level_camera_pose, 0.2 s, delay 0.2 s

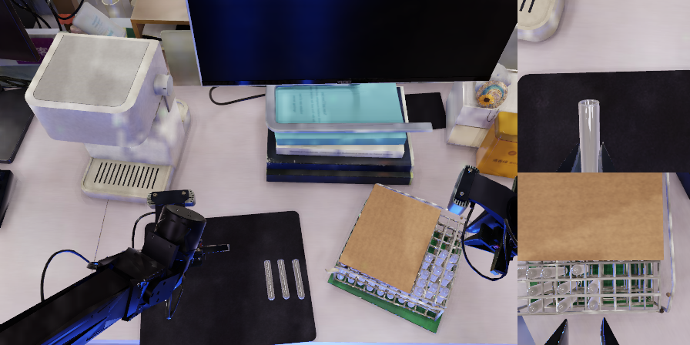R 301 710 338, -41 89 18, 45 3 89, 19. L -162 787 374, -3 77 64, 100 0 5, 10. Camera 866, -3 84 55, 100 4 0
R575677335459589518545503589019 L460697343497577564600500505010

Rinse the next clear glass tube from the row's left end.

R575676335459589518545503589018 L449691352501564577600498501005
